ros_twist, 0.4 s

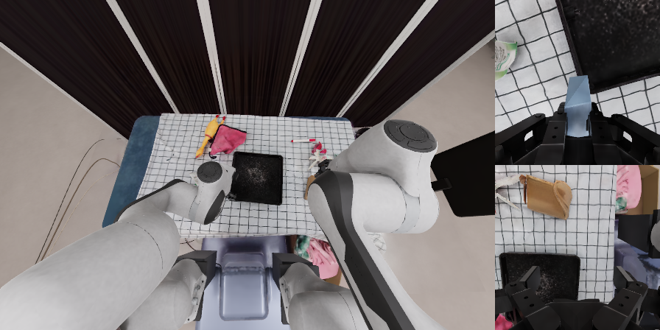R 330 -254 323, -1 -1 -100, -100 3 1, 85. L 347 97 110, 1 1 -100, -36 -93 -2, 15. Camera 194 -15 852, 38 1 -92, 3 -100 0

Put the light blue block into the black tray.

right_twist: {linear: {x: 0.000, y: 0.000, z: 0.000}, angular: {x: 0.00, y: 0.00, z: 0.00}}
right_gripper: {position: 0.085}
left_twist: {linear: {x: 0.071, y: -0.115, z: -0.012}, angular: {x: -0.01, y: -0.01, z: 0.00}}
left_gripper: {position: 0.005}
